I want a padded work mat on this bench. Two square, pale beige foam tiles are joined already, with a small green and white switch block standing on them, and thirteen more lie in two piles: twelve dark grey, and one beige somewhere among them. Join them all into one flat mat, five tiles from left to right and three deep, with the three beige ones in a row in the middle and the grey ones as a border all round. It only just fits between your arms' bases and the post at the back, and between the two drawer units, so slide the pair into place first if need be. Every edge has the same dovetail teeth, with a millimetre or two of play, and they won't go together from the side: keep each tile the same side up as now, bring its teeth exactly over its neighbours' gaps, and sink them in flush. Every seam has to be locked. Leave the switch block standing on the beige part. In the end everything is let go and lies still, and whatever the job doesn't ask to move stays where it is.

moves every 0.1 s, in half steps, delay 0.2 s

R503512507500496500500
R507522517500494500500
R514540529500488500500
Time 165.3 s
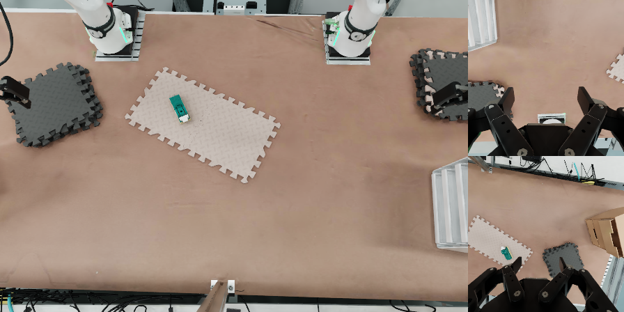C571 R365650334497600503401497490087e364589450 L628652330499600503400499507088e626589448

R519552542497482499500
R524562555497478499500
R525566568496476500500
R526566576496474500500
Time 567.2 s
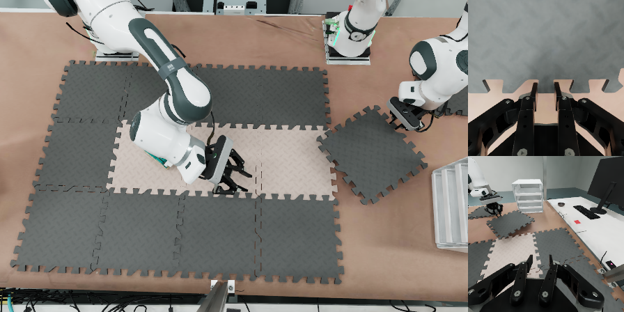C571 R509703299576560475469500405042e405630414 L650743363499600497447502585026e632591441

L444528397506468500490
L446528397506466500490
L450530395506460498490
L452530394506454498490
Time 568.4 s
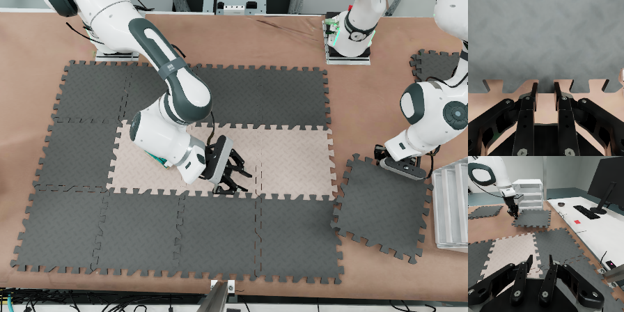C571 R509703299576560475469500405042e405630414 L630742325498600497406499535026e627602419

L453542398506458498490
L452544405506468498490
L456546421506478498490
L462552436507484497490
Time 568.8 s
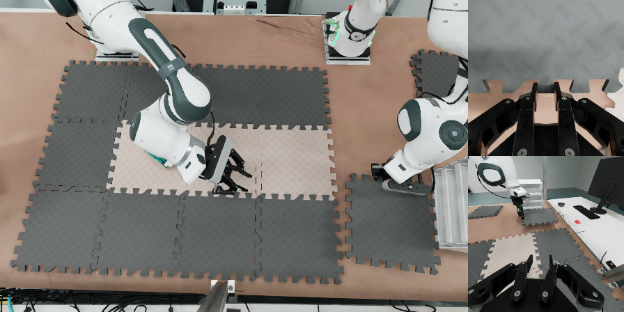C571 R509703299576560475469500405042e405630414 L626742312498600497401499513026e624608412

L469554448507490497490
L472554455506492498490
L474554461506494498490
L477550468506494498490
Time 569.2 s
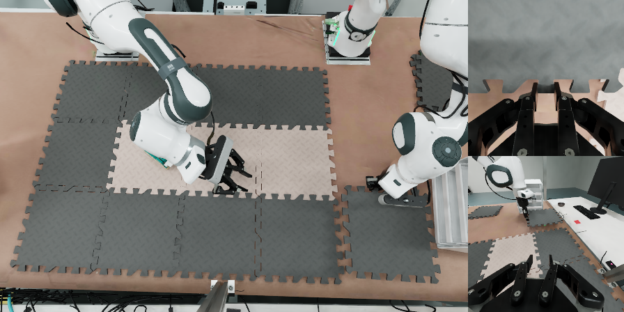C571 R509703299576560475469500405042e405630414 L621744304499600498400499508026e622614407

L480552478506494498490
L483552483506494498490
L485554489504494499490
L486556491504494499490
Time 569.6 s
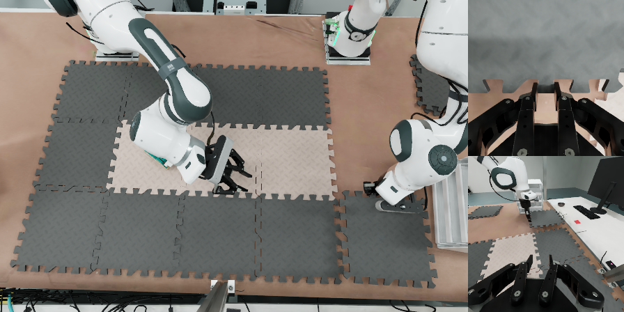C571 R509703299576560475469500405042e405630414 L620746301499600498400499507026e622617404

L486552491504494499490
L487546488504494499490
L487542488
L487540488
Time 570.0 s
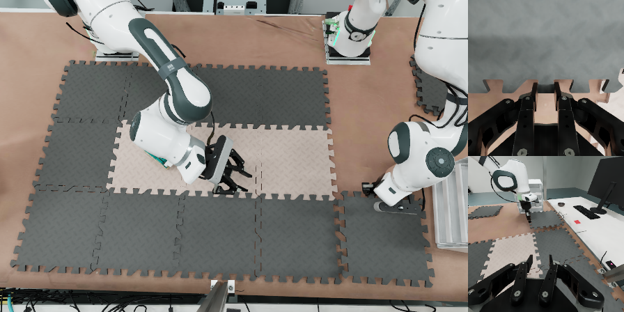C571 R509703299576560475469500405042e405630414 L619748301498600499400498507026e621618403

L487538490
L487538490
L488536492
L491530495
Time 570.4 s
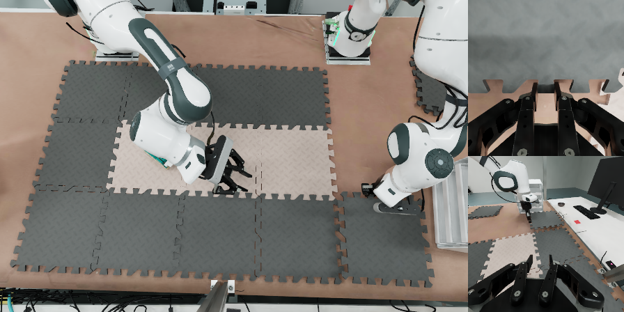C571 R509703299576560475469500405042e405630414 L619749301498600499400498506026e621619402

L497520497
L502506499
L504494500
L505490502
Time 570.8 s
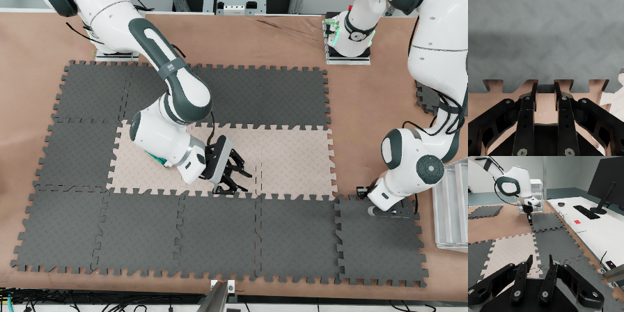C571 R509703299576560475469500405042e405630414 L617754300499600500400499505026e620623399

L504490505
L501492508
L499494509
L499494509
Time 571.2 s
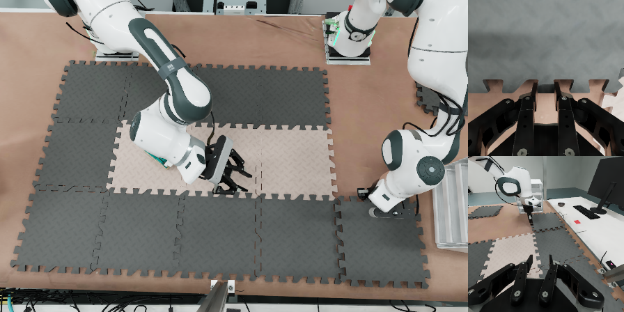C571 R509703299576560475469500405042e405630414 L618754299499600500400499504026e620623399

L499494509
L498494507
L498496507
L498498507
L498500507
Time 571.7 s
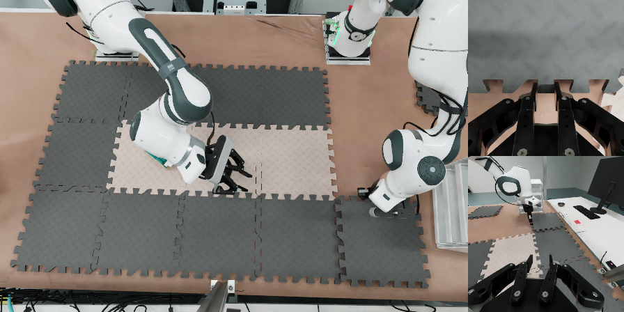C571 R509703299576560475469500405042e405630414 L618754299499600500400499504026e620623399

L498502505
L499502503
hold
hold
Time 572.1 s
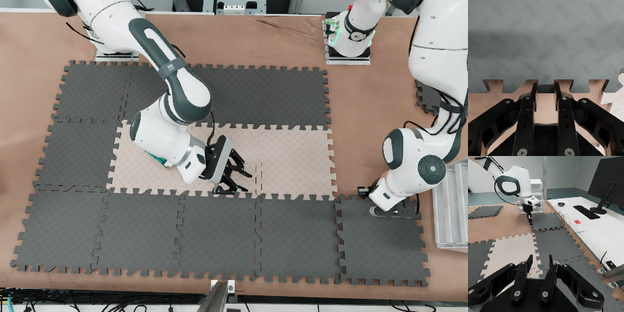C571 R509703299576560475469500405042e405630414 L618753300499600501400499504026e620623400

hold
hold
hold
hold
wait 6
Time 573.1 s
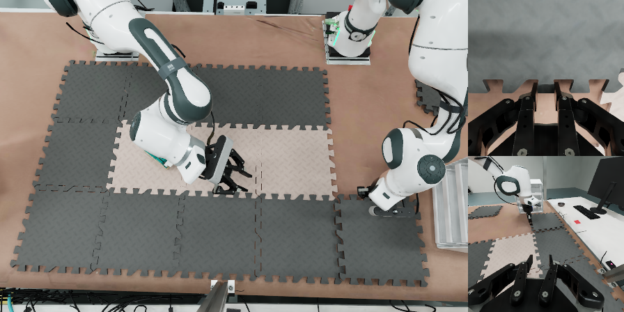C571 R509703299576560475469500405042e406630414 L618753300499600501400499504026e620622400

hold
L503502501499502498490
L504502500
L505502502
L506502504497502497490
L505504502
L506504504
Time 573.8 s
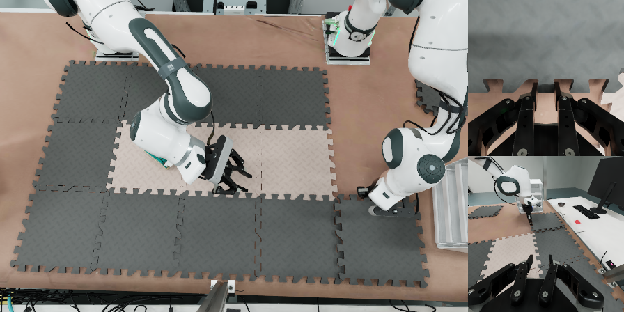C571 R509703299576560475469500405042e406630414 L618754300499600500400499505026e620622400

L506504504
L505504502501500497490
L504508500
L504512500
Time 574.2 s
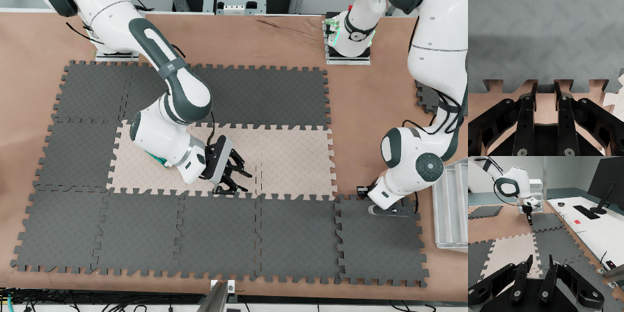C571 R509703299576560475469500405042e406630414 L618755300499600499400499505026e620622400

L504516500
L504518500
L503516497
L503514497
L503514497499500498514
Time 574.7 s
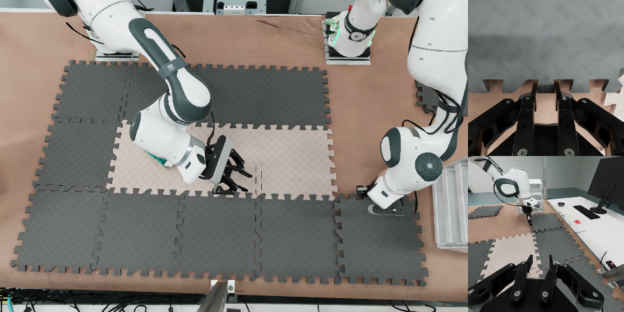C571 R509703299576560475469500405042e406630414 L618755301499600499400499505026e620622400

L503514497499500498510
L503514497499500498510
L502512495
L502508495
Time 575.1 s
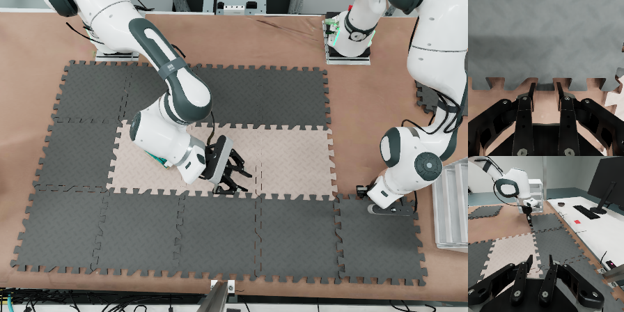C571 R509703299576560475469500405042e406630414 L618756301499600499400499505034e620623400

L502504495
L502500493
L502498493
L502498493
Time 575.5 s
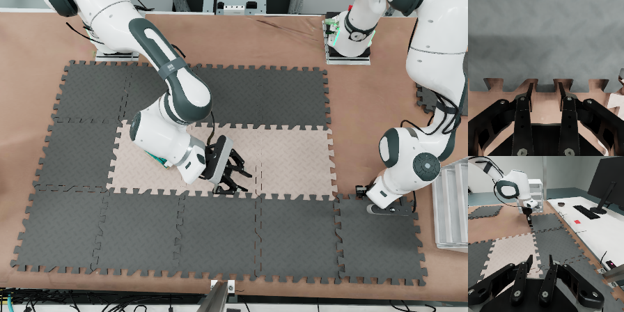C571 R509703299576560475469500405042e406630414 L618757301499600499400500505035e620623399

L502498495
hold
hold
L501508504
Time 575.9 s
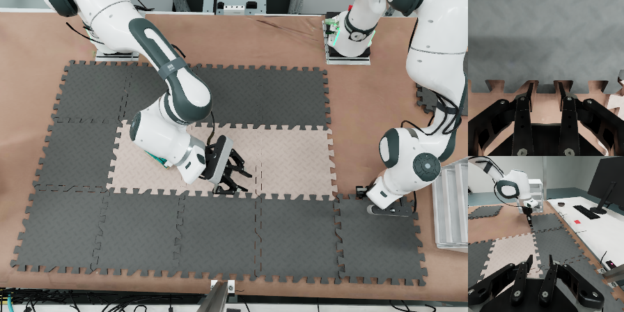C571 R509703299576560475469500405042e406630414 L618757300500600498400500506035e620623399

L501512508
L501510508
L500506506
L500502500
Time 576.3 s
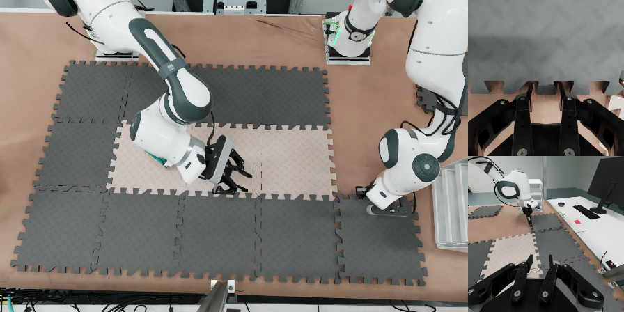C571 R509703299576560475469500405042e406630414 L618758300500600499400500506035e620624399

L500500496
L501498491
L500498489
L499500487
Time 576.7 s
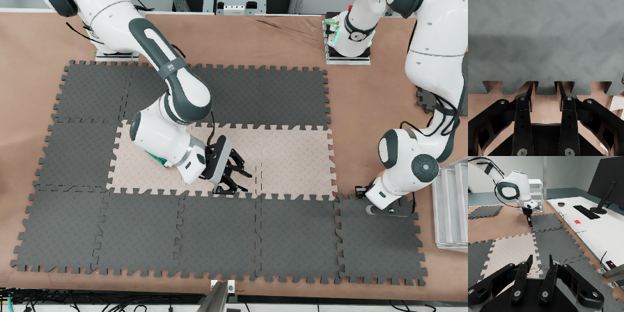C571 R509703299576560475469500405042e406630414 L618759301500600499400500506035e620624399

L499500487
L499502487
L499502487
L500500489
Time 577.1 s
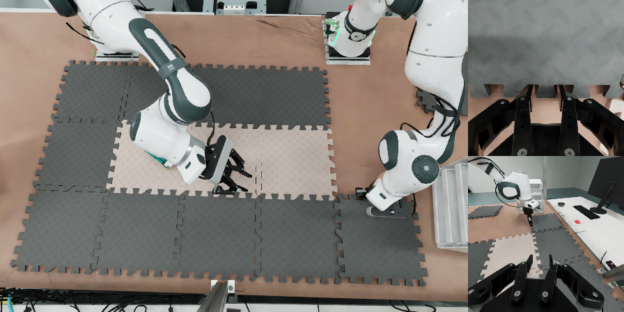C571 R509703299576560475469500405042e406630414 L618758299500600498400500506035e620625398

L500500489
L501500491
L501500491
L500500496
